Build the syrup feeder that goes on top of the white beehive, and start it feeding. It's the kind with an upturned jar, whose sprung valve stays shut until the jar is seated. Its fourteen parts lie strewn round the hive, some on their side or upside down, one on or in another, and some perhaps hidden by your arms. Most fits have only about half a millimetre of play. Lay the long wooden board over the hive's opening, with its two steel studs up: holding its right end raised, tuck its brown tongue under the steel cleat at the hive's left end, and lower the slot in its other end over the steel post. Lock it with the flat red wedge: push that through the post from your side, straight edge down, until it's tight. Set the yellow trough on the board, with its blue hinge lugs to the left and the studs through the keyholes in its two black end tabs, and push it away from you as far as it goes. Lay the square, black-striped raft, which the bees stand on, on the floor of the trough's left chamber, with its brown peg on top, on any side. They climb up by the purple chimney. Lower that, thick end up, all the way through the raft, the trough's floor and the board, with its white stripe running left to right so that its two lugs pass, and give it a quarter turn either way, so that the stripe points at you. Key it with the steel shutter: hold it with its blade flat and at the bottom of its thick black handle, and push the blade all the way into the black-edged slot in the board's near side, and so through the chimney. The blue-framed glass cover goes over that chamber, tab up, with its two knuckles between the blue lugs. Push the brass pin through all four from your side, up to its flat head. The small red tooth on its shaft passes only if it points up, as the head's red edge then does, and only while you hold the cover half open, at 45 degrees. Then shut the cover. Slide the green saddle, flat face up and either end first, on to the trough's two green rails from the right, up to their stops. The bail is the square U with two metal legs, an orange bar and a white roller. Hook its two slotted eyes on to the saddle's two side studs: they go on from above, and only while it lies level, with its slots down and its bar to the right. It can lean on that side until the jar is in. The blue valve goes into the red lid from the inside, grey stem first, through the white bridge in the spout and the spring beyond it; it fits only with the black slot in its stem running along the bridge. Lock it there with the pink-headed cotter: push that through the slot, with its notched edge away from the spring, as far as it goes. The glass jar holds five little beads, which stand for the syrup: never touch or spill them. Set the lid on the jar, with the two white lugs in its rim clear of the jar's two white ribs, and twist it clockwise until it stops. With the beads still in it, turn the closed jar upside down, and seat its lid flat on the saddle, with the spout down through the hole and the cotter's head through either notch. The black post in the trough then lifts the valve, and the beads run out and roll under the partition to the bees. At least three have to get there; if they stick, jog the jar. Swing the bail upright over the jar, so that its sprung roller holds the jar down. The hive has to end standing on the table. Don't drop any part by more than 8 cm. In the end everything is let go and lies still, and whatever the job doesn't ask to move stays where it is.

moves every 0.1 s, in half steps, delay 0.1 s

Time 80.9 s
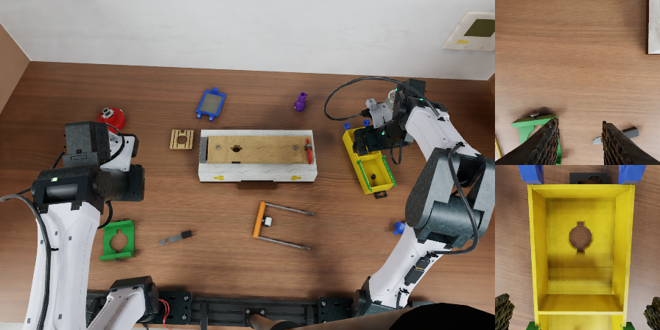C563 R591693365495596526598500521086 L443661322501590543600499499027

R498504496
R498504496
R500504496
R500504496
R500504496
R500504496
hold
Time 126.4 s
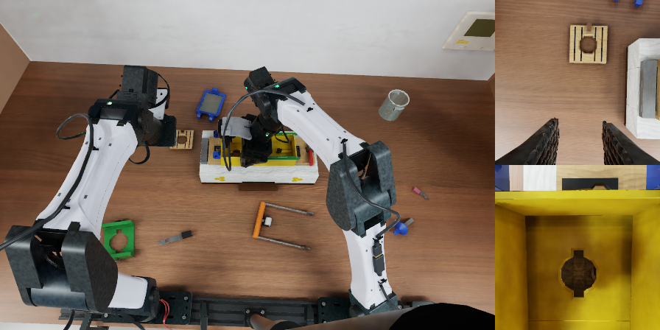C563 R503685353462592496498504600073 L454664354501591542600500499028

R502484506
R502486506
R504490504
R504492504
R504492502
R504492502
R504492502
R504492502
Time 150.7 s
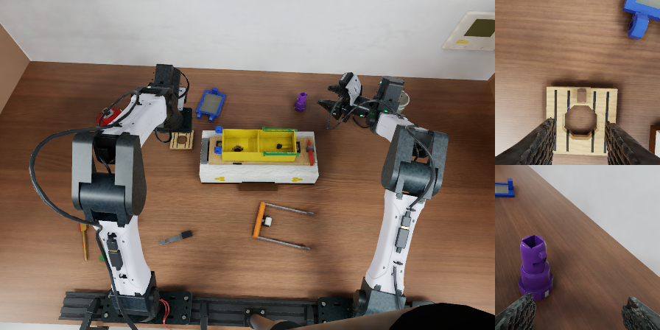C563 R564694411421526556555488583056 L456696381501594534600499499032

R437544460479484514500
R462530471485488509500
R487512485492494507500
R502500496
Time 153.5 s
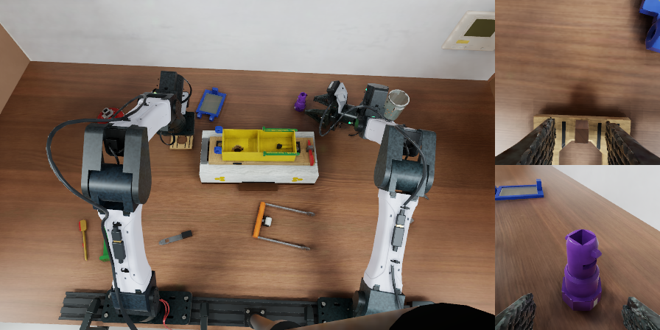C563 R555700406415525547549501587056 L456705385501594534600499500032

L500500500502502500468
L502502498500500500490
L502502494498500500494
L502502494498500500494
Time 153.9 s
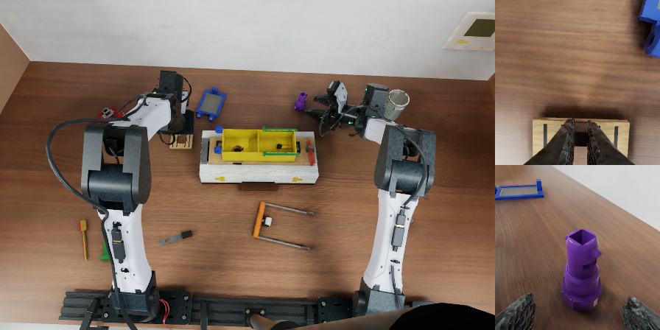C563 R555700406415525547549501587056 L456705386501593536600499500007

L502502496498500500494
L502480494
L504458494
L506434500
L507412508506502500494
L505418518512502499494
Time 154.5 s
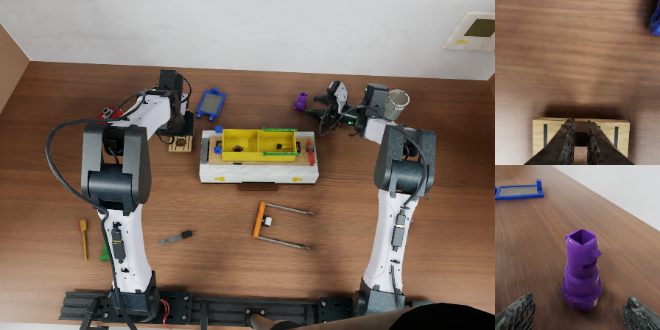C563 R555700406415525547549500587056 L456704382500596529600500500007

L505430520516502499494
L505444516514502499494
L505452512512502499494
L505452512512502499494
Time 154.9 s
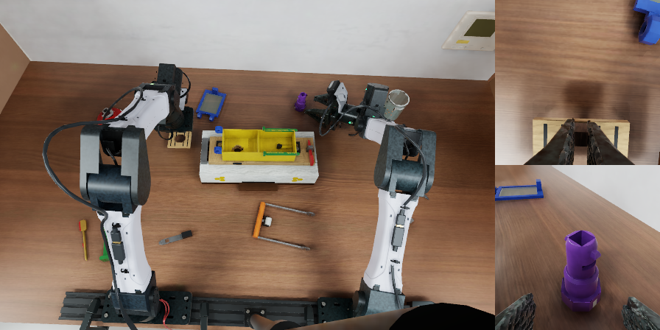C563 R555699406415525547549500587056 L456700383500595530600500500007

L505452512512502499494
L505458510510500499494
L503472508506500500494
L502490502
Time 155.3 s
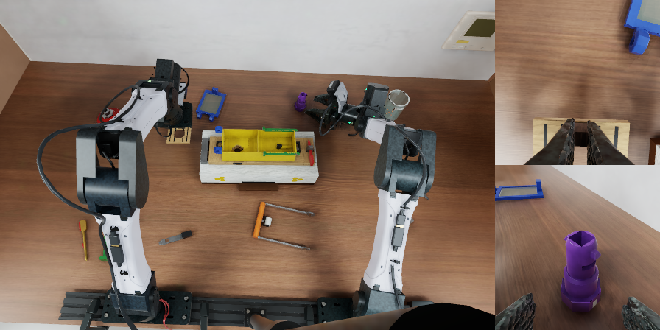C563 R555699406415525547549500587056 L456695385501594534600499500007

hold
L502504498
L502504498
hold
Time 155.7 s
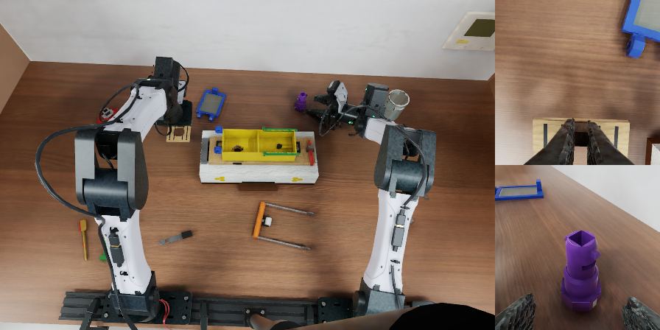C563 R555699406415525547549500587056 L456694385501594535600499500007

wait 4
L492474497498516500494
L484446495496532502494
L488430499498546502494
L492422505502552502494
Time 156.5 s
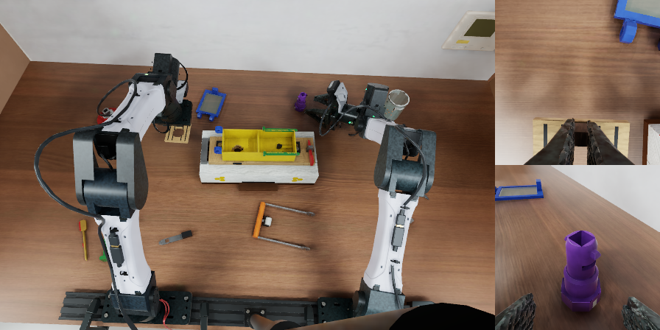C563 R555699406415525547549500587056 L456690383503595530600500491007

L504430500502556502494
L516438497502558502494
L524448492502558500494
L529454490502558500494
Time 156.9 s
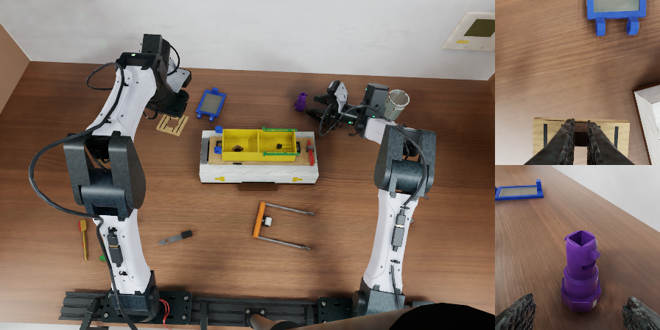C563 R555699406415525547549500587056 L457678382510596527594500466007

L537462485500558500494
L541468485500558500494
L553476482500560498494
L559486482498560498494
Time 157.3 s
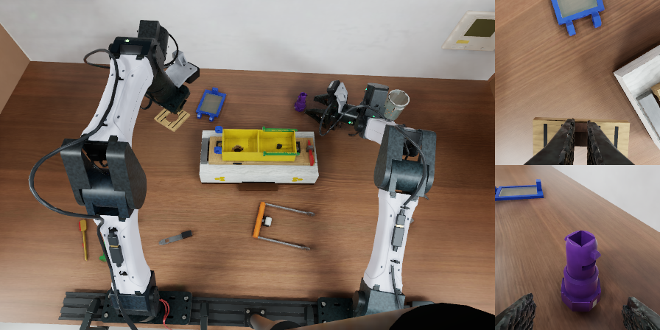C563 R555699406415525547549500587056 L462668379516596523582501442007

L565496477498560496494
L567502477498560496494
L572510473494560496494
L576510472496558496494
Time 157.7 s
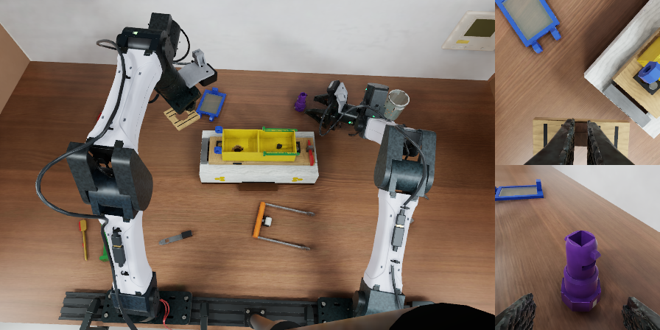C563 R555699406415525547549500587056 L471662374522596518561501421007

L582516472496558494494
L586520468496556494494
L561522480496540494494
L561526480494538494494
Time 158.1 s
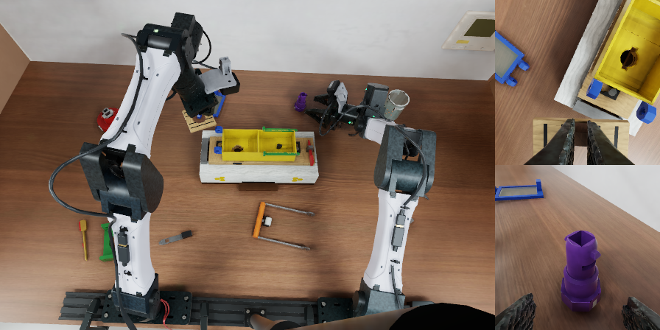C563 R555699406415525547549500587056 L484660369528595512537501407007

L566528475494540494494
L565530477494536494494
L571536477494534494494
L565538481494530494494
